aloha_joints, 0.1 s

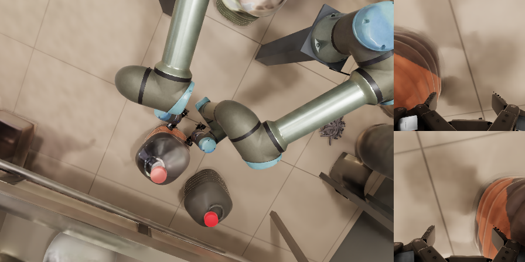R joints -120 15 66 -181 -97 75, -593 -86 136, -11 20 -97, -96 23 16, 87. L joints 278 14 72 -190 -70 -62, -557 -2 155, -17 -37 -91, 95 -30 -6, 87. Camera -314 85 1531, -18 -14 -97, 43 -90 5
[4.852, 0.248, 1.253, -3.324, -1.225, -1.079, 0.99, -2.089, 0.254, 1.145, -3.164, -1.700, 1.305, 1.00]

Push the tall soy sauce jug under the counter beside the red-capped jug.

[4.850, 0.238, 1.252, -3.318, -1.229, -1.082, 0.99, -2.088, 0.245, 1.147, -3.162, -1.700, 1.306, 1.00]
